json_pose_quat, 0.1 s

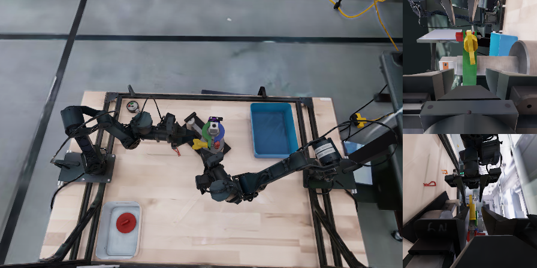R 19 20 182, 83 54 -13, 17 -3 99, 22. L 92 66 169, -6 -100 1, -1 -1 -100, 43. Camera -297 23 1031, 42 1 -91, 3 -100 1
{"right": {"position": [0.019, 0.020, 0.182], "rotation": [0.282, 0.394, 0.639, 0.598], "gripper": 0.022}, "left": {"position": [0.092, 0.066, 0.169], "rotation": [0.025, -0.017, -0.705, 0.709], "gripper": 0.043}}

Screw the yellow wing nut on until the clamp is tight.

{"right": {"position": [0.020, 0.017, 0.186], "rotation": [0.271, 0.414, 0.639, 0.589]}, "left": {"position": [0.078, 0.071, 0.168], "rotation": [0.019, -0.005, -0.705, 0.709], "gripper": 0.044}}
